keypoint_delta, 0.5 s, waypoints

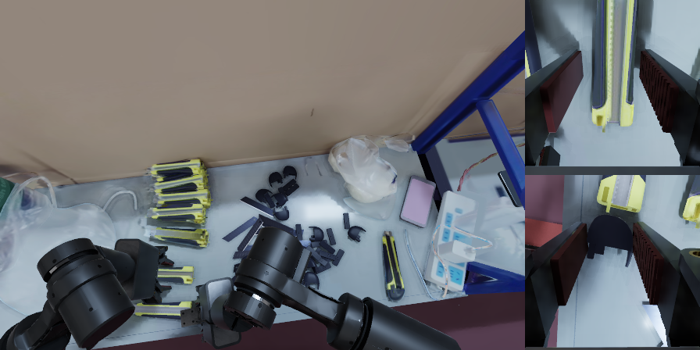R -137 690 -51, -34 94 -7, -20 1 98, 35. L -228 703 25, 0 100 -1, -1 1 100, 46. Camera 723, -1 93 36, 100 1 0

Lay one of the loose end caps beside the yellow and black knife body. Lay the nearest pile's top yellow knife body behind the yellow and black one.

R500514500499500507501500493 L447418502560495479544495505
